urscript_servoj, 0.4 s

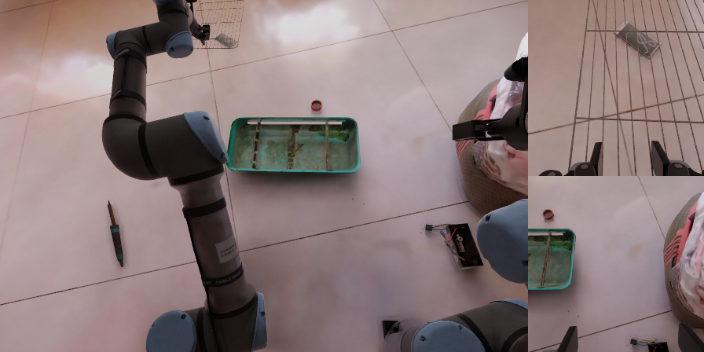R joints -72 -53 -112 -78 83 17, 369 -338 429, 47 1 -88, -2 -100 -2, 88. L joints -76 -143 -42 -59 86 12, 946 367 213, 45 4 -89, 3 -100 -3, 46. Camera 10 3 962, 46 11 -88, 4 -99 -11
servoj([-1.2571, -0.9198, -1.9619, -1.3550, 1.4400, 0.2935]) # right
rq_move(0) # right
servoj([-1.3202, -2.4873, -0.7388, -1.0248, 1.5047, 0.2104]) # left
rq_move(121) # left

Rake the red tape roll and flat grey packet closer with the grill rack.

servoj([-1.3151, -2.4981, -0.7308, -1.0145, 1.5031, 0.2068]) # left
rq_move(240) # left
